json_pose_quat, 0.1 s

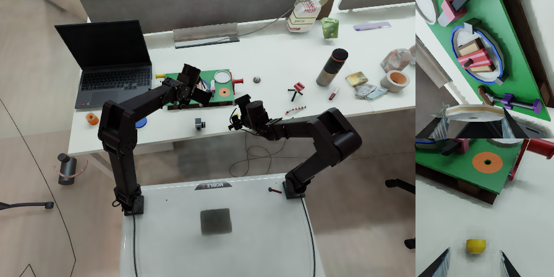R 336 -147 46, 72 27 -64, 36 -93 2, 48. L 450 62 121, 67 -7 -74, -61 51 -61, 53. Camera -198 31 886, 46 -3 -89, -10 -100 -2
{"right": {"position": [0.336, -0.147, 0.046], "rotation": [0.069, -0.890, -0.171, -0.418], "gripper": 0.048}, "left": {"position": [0.450, 0.062, 0.121], "rotation": [0.297, -0.451, 0.815, -0.208], "gripper": 0.053}}

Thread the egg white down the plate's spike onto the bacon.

{"left": {"position": [0.460, 0.056, 0.123], "rotation": [0.303, -0.372, 0.859, -0.176], "gripper": 0.013}}
